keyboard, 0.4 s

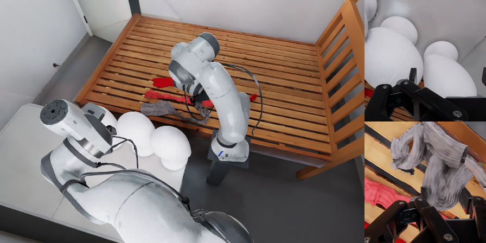R 111 1122 826, 0 100 0, -94 0 -35, 46. L -332 707 336, -8 97 24, -94 0 -33, 87. Camera 1290, 0 86 51, 100 0 0

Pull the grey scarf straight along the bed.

R> d35 r20 s8 k1 e28 l1 x40 L> x1
